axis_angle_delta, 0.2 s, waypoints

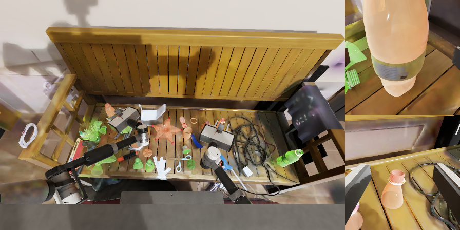R 585 -273 151, 82 -45 -34, -46 -89 8, 50. L 673 338 111, 57 69 -46, 76 -65 -4, 82. Base. Head 0 57. Camera 145 -1 924, 54 0 -84, 0 -100 0

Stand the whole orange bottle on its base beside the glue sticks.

right position: 0.0 0.0 0.0; gripper: 5.0
left position: -1.1 -1.2 2.9
base: 0.0 0.0 0.0
